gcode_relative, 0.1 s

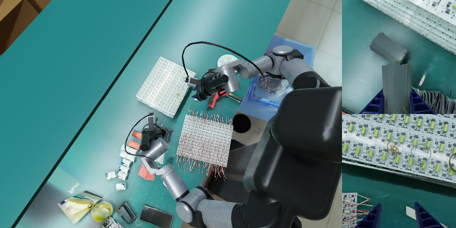R 403 -191 133, 48 14 -86, 28 -96 0, 40. L 507 68 65, 35 -51 -79, -82 -57 0, 29. Camera 314 228 1143, 13 -24 -96, -87 -49 0

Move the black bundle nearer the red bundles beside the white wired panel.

T1 G91 G1 X0.0 Y0.0 Z0.0 A0.0 B0.0 C0.0 S40.4
T2 G91 G1 X-9.0 Y-7.1 Z0.3 A0.2 B-0.2 C-0.5 S0.0
